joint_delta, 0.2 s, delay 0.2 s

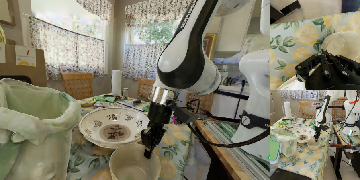R joints 13 16 11 -148 71 175 -15, 420 145 51, 15 23 -96, 51 81 27, 5. Camera 436 462 326, 14 -97 -20, -98 -16 8

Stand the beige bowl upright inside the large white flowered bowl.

R560357402431207421773495
